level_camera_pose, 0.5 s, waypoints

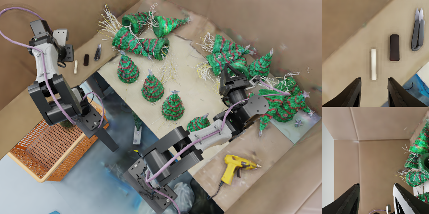R 215 691 397, -26 0 97, -1 100 -1, 36. L -398 866 568, -3 89 45, 100 1 3, 28. Camera 989, 0 93 36, 100 0 0
R554673349474500597499600499036 L400716392497589545600501503028

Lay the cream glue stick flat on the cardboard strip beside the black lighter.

R554673349474500597499600499037 L402717389499592540600500504029
